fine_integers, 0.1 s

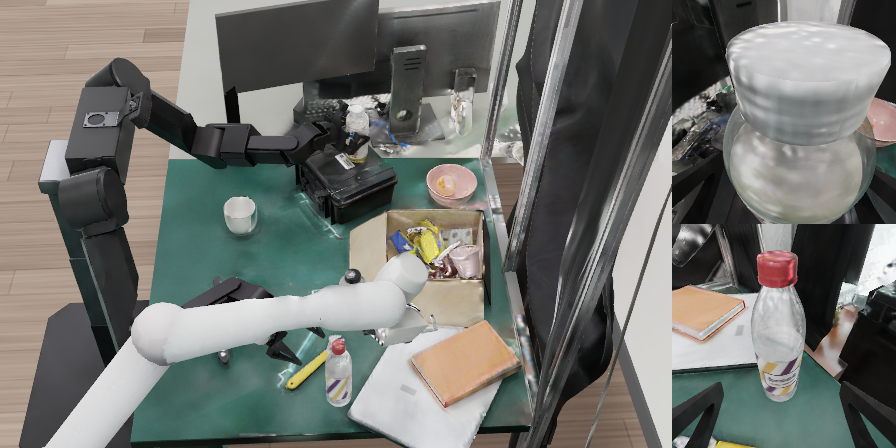R 472 -392 154, 76 -55 -35, -59 -81 0, 91. L 624 318 217, 77 53 -34, 57 -82 -1, 93. Camera 484 -1545 1769, 3 69 -72, 100 -4 0
47244,-39202,15359,22076,-7221,15353,9112,62400,31844,21703,-22175,-6801,-15548,9342

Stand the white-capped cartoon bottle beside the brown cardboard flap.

47236,-39209,15357,22076,-7221,15352,9154,62741,31373,22245,-22249,-6783,-15723,5249
